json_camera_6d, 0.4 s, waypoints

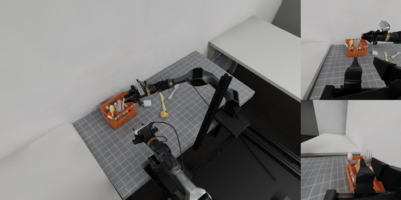R -152 -5 1256, -92 36 -17, -40 -79 46, 24. L -61 149 1096, -51 -38 77, 84 -43 34, 46. Camera 1197, 0 -61 -79
{"right": {"position": [-0.152, -0.005, 1.256], "rotation": [-0.034, -0.487, -0.873, -0.400, -0.794, 0.458], "gripper": 0.024}, "left": {"position": [-0.061, 0.149, 1.096], "rotation": [-0.204, -0.820, -0.535, 0.838, -0.429, 0.338], "gripper": 0.046}}

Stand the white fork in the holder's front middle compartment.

{"right": {"position": [-0.157, 0.015, 1.290], "rotation": [-0.035, -0.488, -0.872, -0.392, -0.796, 0.461], "gripper": 0.000}, "left": {"position": [-0.061, 0.149, 1.096], "rotation": [-0.205, -0.820, -0.534, 0.838, -0.429, 0.338], "gripper": 0.047}}
